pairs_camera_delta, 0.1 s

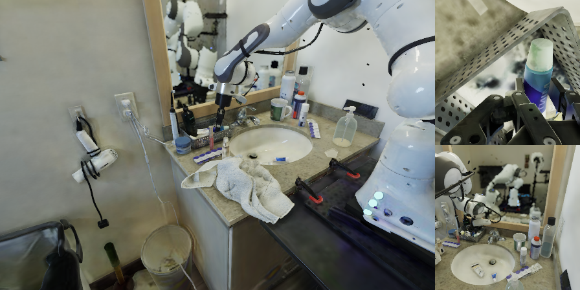R 1 -81 1026, -19 93 33, -5 33 -94, 33. Camera 512, -1 -85 -52

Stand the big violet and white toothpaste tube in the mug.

position x=+13 y=-50 z=-35 rotation rx=+0.1 ry=+0.0 rz=-0.1 grip=-33
